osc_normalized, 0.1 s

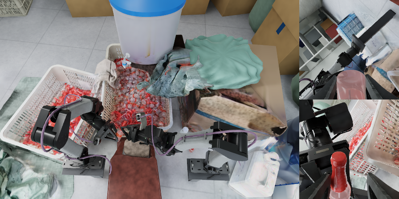R 136 105 529, 41 87 -28, 46 -46 -76, 41. L 95 149 497, -48 -79 -38, 67 -5 -74, 29. Camera -164 -1 1324, 50 0 -86, 3 -100 2

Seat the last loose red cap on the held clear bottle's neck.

[0.001, 0.000, 0.003, -0.038, 0.032, 0.110, 0.06, 0.000, 0.000, 0.000, 0.000, 0.000, 0.000, 1.00]
